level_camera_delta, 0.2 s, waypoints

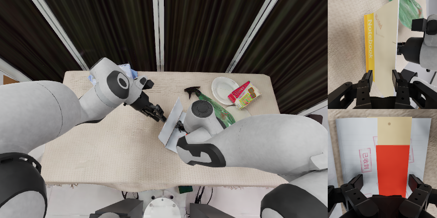R 124 851 224, 0 100 0, 90 0 -44, 82. L -20 714 259, 62 72 -32, 66 -69 -29, 36. Camera 862, 0 92 39, 100 0 0

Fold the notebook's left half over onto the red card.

R498502500500500500499 L503492495502499497501
